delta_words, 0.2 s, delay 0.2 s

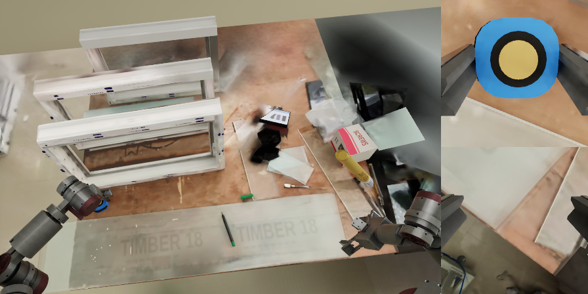R 391 1081 291, -5 96 28, 69 -17 71, 82. L -492 1209 441, -11 97 20, 86 0 51, 58. Camera 1226, -2 87 49, 100 2 0

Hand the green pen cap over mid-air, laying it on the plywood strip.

R right 0 L up 3 tipaway 0 open 24
